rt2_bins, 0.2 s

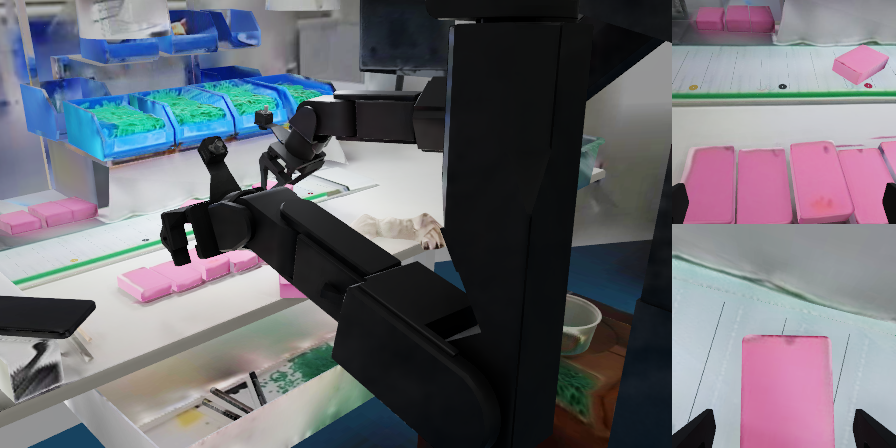R 645 -83 20, 51 13 -85, 25 -97 0, 71. L 437 212 76, 93 -5 -37, -4 -100 3, 99. Camera -278 641 405, 68 -64 -37, -68 -73 1

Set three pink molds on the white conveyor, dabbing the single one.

0 117 129 148 129 127 132 71 121 124 126 130 138 117 2
